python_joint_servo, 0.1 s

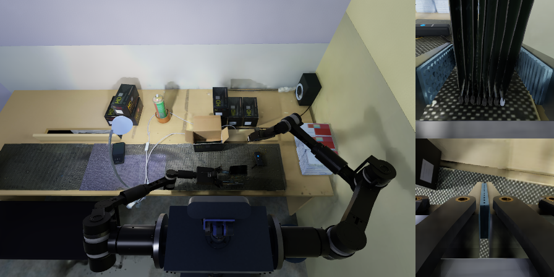R joints -5 52 -73 89 59 24, 603 -207 146, 36 27 -89, 21 -95 -21, 0. L joints 44 67 -61 14 -40 -56, 396 -90 59, 3 -97 -25, -100 -4 1, 58. Camera -106 18 1300, 53 2 -85, 1 -100 -2
right.servo_j([-0.087, 0.903, -1.271, 1.548, 1.034, 0.427])
right.gripper.move(0.000)
left.servo_j([0.775, 1.178, -1.072, 0.253, -0.700, -0.982])
left.gripper.move(0.058)

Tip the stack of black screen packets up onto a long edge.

left.servo_j([0.739, 1.126, -1.161, 0.321, -0.655, -1.076])
